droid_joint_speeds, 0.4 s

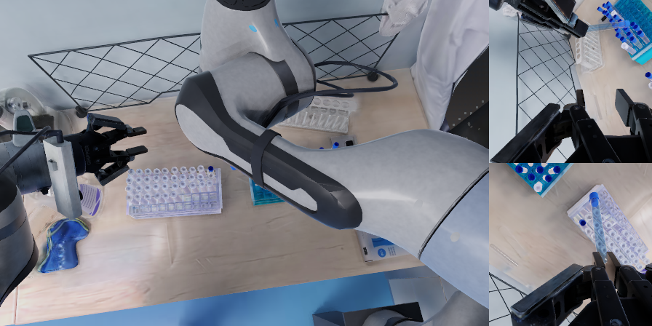R joints 55 4 -23 -108 13 115 -19, 473 47 316, -6 17 -98, -71 68 16, 11. L joints -18 -24 27 -148 -65 123 -5, 466 196 336, 32 -82 -47, -64 18 -75, 38. Camera 171 30 979, 33 -4 -94, -14 -99 0

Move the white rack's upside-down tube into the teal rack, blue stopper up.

[-0.15, -0.09, -0.09, -0.15, 0.45, 0.09, 0.48, 1.00, -0.18, 0.19, -0.03, 0.00, -0.56, -0.01, 0.07, 0.57]
